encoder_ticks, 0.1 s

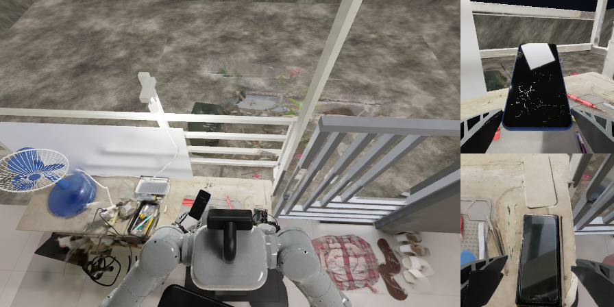R joints -129 -57 63 -134 52 33 -58, 209 -157 102, 50 -4 -87, -8 -100 0, 74. L joints 141 -53 -80 -98 -18 -39 -4, 230 200 114, 88 -42 -21, -43 -90 0, 71. Camera -112 -11 1338, 52 2 -86, 3 -100 -1
575,1400,2765,526,2645,2418,1388,74,3652,1440,1141,938,1841,1610,1999,71

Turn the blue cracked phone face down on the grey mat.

575,1400,2765,526,2645,2418,1388,74,3650,1382,1094,946,2173,1601,2133,30
